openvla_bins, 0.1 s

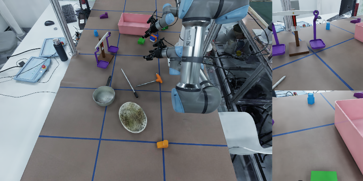R 76 -528 1529, -66 20 73, 38 -75 55, 79. L 86 -289 1286, -69 -10 72, 59 -65 48, 78. Camera 1015, 0 -59 -81

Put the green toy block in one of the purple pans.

127 133 136 128 128 128 232 129 128 128 128 128 128 226
